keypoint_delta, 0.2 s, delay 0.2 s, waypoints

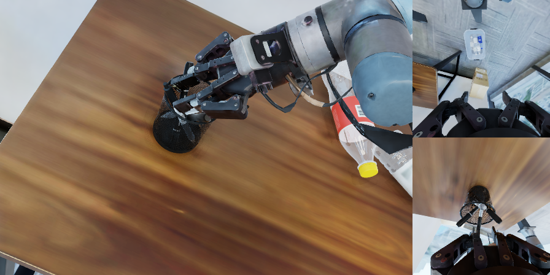R 163 577 472, -68 73 -7, 10 0 -100, 32. L -454 438 197, 0 88 48, -100 1 -3, 88. Camera 706, 27 79 55, 95 -32 0

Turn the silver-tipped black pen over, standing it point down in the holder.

R496460501517515516520515489
